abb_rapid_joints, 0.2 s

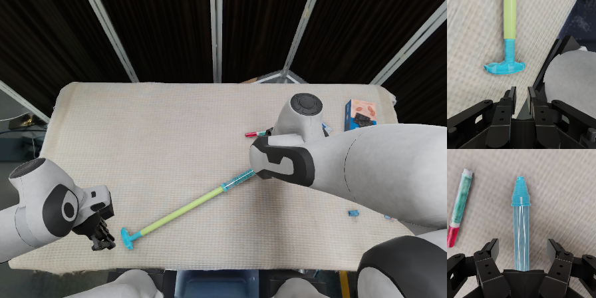R joints 9 8 0 -147 0 155 23, 447 -179 78, 0 0 -100, -86 -51 0, 64. L joints 18 -19 12 -175 4 129 37, 148 325 84, -41 -22 -88, -74 -49 47, 17. Camera 152 -10 852, 37 1 -93, 5 -100 1
T_ROB_R: MoveAbsJ [9.1,8.0,-0.1,-146.7,-0.4,154.7,23.4], vmax, fine, tool0;
T_ROB_R: g_MoveTo 63.8;
T_ROB_L: MoveAbsJ [17.9,-18.9,11.5,-175.0,4.0,128.5,36.6], vmax, fine, tool0;
T_ROB_L: g_MoveTo 16.7;

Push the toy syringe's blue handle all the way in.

T_ROB_R: MoveAbsJ [9.1,10.2,0.1,-145.8,-0.6,156.1,22.6], vmax, fine, tool0;
T_ROB_R: g_MoveTo 64.0;
T_ROB_L: MoveAbsJ [18.4,-16.7,12.0,-175.4,5.0,130.7,37.6], vmax, fine, tool0;
